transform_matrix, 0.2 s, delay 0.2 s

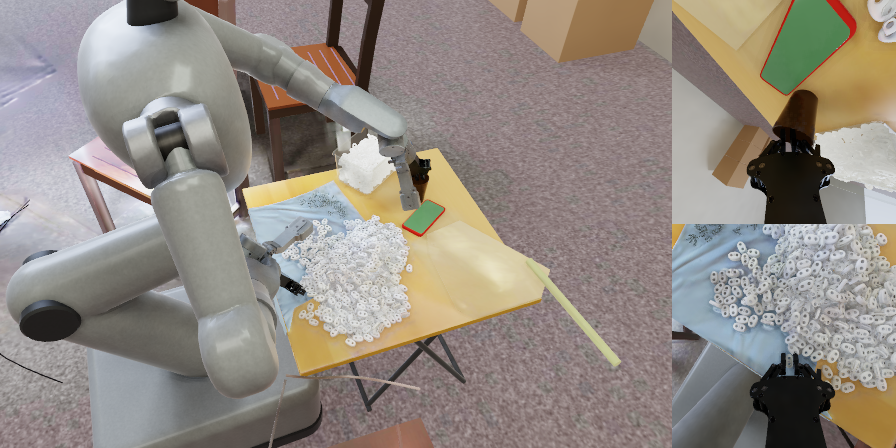R 179 -96 14, 45 28 -85, 52 -86 0, 12. L 584 96 80, 50 26 -83, -83 42 -37, 8. Camera 1 -889 1052, 23 66 -72, 94 -33 0
right matrix: 0.728 0.515 0.452 0.179 0.435 -0.857 0.275 -0.096 0.530 -0.004 -0.848 0.014; gripper: 0.012
left matrix: -0.256 -0.827 0.501 0.584 -0.869 0.424 0.256 0.096 -0.424 -0.370 -0.827 0.080; gripper: 0.008

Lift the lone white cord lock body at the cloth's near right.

right matrix: 0.730 0.514 0.451 0.177 0.437 -0.858 0.270 -0.100 0.525 0.001 -0.851 0.023; gripper: 0.010
left matrix: -0.255 -0.827 0.501 0.580 -0.869 0.424 0.257 0.097 -0.425 -0.369 -0.826 0.089
